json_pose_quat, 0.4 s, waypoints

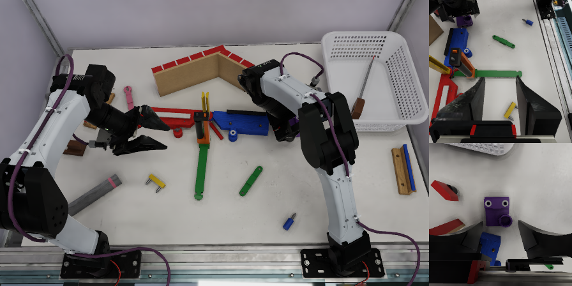R 387 -203 40, 10 -63 -77, -98 -18 2, 88. L 255 137 203, -5 -64 -77, -100 8 0, 50. Camera -177 -14 929, 50 3 -87, 0 -100 -3
{"right": {"position": [0.387, -0.203, 0.040], "rotation": [0.224, 0.724, -0.600, 0.256], "gripper": 0.088}, "left": {"position": [0.255, 0.137, 0.203], "rotation": [0.249, 0.639, -0.690, 0.232], "gripper": 0.050}}

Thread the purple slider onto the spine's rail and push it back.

{"right": {"position": [0.393, -0.204, 0.026], "rotation": [0.211, 0.723, -0.604, 0.260]}, "left": {"rotation": [0.249, 0.640, -0.689, 0.232]}}
